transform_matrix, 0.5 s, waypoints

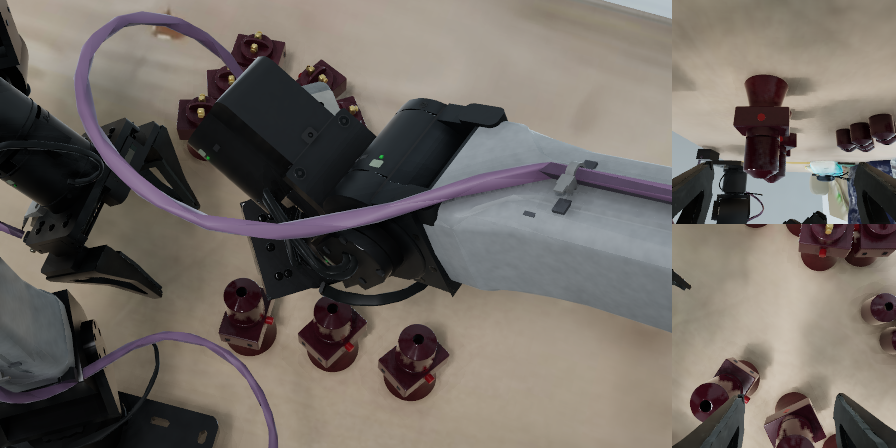R 163 94 131, 35 28 -89, 56 -83 -4, 44. L 145 206 96, -3 -66 -75, 100 -3 -2, 74. Camera -117 2 711, 45 12 -89, 25 -97 0
right matrix: 0.751 0.560 0.350 0.163 0.485 -0.827 0.283 0.094 0.448 -0.042 -0.893 0.131; gripper: 0.044
left matrix: 0.010 0.999 -0.031 0.145 0.748 -0.027 -0.664 0.206 -0.664 -0.016 -0.748 0.096; gripper: 0.074

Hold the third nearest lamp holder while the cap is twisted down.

right matrix: 0.727 0.568 0.387 0.171 0.455 -0.820 0.347 0.102 0.515 -0.076 -0.854 0.157
left matrix: -0.014 0.998 -0.058 0.140 0.718 -0.030 -0.696 0.201 -0.696 -0.051 -0.716 0.106
